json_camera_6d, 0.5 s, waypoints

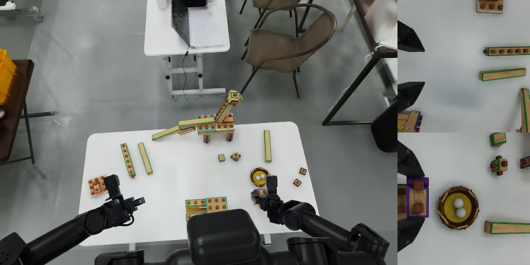R 300 293 1391, -3 -6 100, 100 -4 3, 63. L -269 300 1230, 8 13 99, 93 -36 -3, 47. Camera 1464, -1 -45 -89
{"right": {"position": [0.300, 0.293, 1.391], "rotation": [-0.042, -0.997, -0.058, 0.999, -0.044, 0.027], "gripper": 0.063}, "left": {"position": [-0.269, 0.300, 1.230], "rotation": [-0.350, -0.925, 0.147, 0.933, -0.358, -0.033], "gripper": 0.047}}

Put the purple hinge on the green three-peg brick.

{"right": {"position": [0.304, 0.298, 1.400], "rotation": [-0.046, -0.997, -0.068, 0.999, -0.048, 0.021], "gripper": 0.022}, "left": {"position": [-0.269, 0.301, 1.230], "rotation": [-0.349, -0.925, 0.149, 0.933, -0.357, -0.034], "gripper": 0.047}}
